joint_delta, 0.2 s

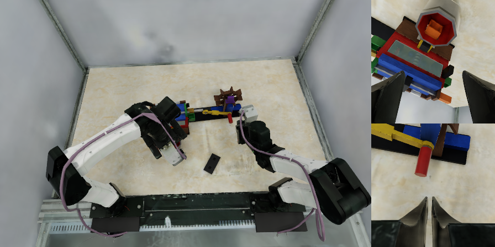R joints 26 65 15 25 10 4, 296 -189 75, 87 24 -43, 26 -96 -1, 6. L joints -48 80 73 -68 1 100, 230 108 171, 17 -20 -97, -52 82 -26, 79. Camera -194 7 963, 51 2 -86, -2 -100 -4

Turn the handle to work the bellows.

R486526496566511501499 L500500500500500500501
